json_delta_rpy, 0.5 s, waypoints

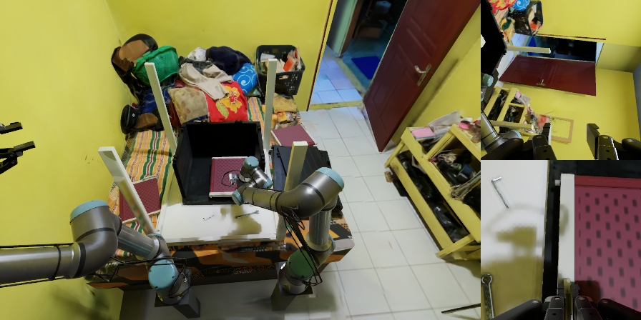R 494 -52 91, 7 24 -97, 100 -2 6, 9. L 109 451 961, 56 -82 -11, 17 -2 98, 45. Camera -314 -10 1328, 65 -5 -76, -7 -100 0

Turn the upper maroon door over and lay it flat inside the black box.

{"right": {"position": {"x": -2.0, "y": -0.8, "z": -18.3}, "rotation": {"roll": -0.4, "pitch": 0.5, "yaw": -0.2}, "grip": 0.00}, "left": {"position": {"x": -0.2, "y": 0.1, "z": -0.2}, "rotation": {"roll": -0.2, "pitch": -0.2, "yaw": 0.2}, "grip": 0.51}}
